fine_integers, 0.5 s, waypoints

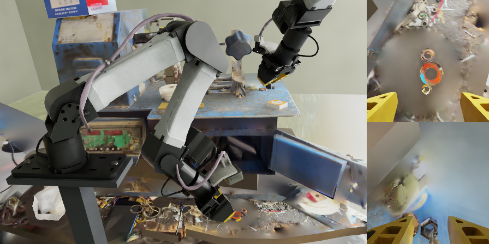R 482 -80 285, 40 38 -84, 68 -73 -1, 31. L 189 49 46, 26 -57 -78, -91 -42 1, 58. Camera -409 4 545, 90 19 -40, 17 -98 -9
48223,-8020,28539,-26243,-10296,-7769,3061,18907,4896,4603,22505,-14313,7777,5817

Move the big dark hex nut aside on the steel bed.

48121,-8058,28459,-26265,-10282,-7728,2416,18902,4896,4601,22515,-14321,7751,5718
